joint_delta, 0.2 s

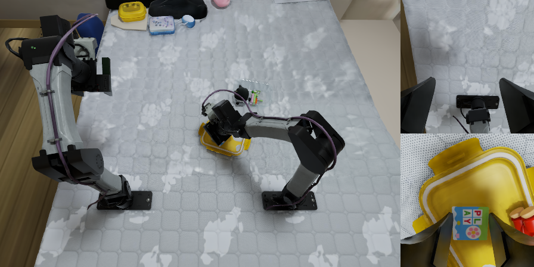R joints 44 99 53 -10 -1 -2, 272 -46 24, 39 39 -83, 72 -69 1, 48. L joints 12 88 112 -88 4 10, 279 363 313, 46 2 -89, 2 -100 -1, 87. Camera -169 36 889, 46 -1 -89, 0 -100 1

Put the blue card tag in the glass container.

R497460553399495500490
